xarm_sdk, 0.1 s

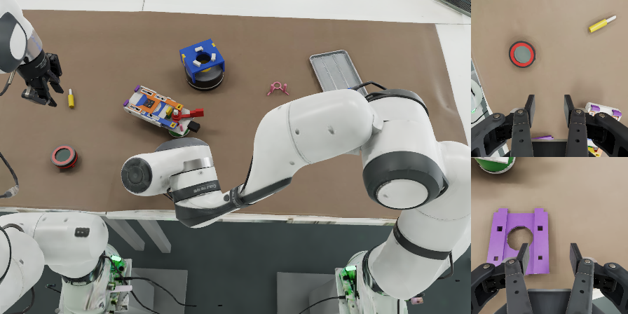R 233 143 83, 42 -15 -90, -26 -97 4, 52. L 364 476 246, 0 0 -100, 98 -19 0, 39. Camera -181 9 1031, 44 0 -90, 3 -100 2
right.set_servo_cartesian([232.9, 143.4, 82.7, 177.6, -26.2, -13.8])
right.set_gripper_position(507)
left.set_servo_cartesian([364.4, 476.2, 246.1, -179.7, 0.1, 79.3])
left.set_gripper_position(382)

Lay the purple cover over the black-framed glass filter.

right.set_servo_cartesian([236.9, 152.5, 75.5, 178.3, -28.9, -13.6])
right.set_gripper_position(513)
left.set_servo_cartesian([366.4, 477.0, 245.0, -179.6, 0.2, 79.5])
left.set_gripper_position(375)
